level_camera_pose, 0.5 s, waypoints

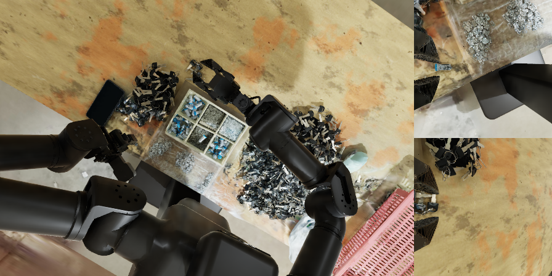R -23 1005 34, -60 64 48, 62 0 78, 36. L -272 1005 -230, 9 97 -24, -82 -6 -56, 21. Camera 1069, 0 98 -20, 100 0 0
R494751258440564548562500578036 L432751192509597476418494444021

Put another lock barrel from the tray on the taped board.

R516746215450584518528496596052 L459748197523594475451489413023
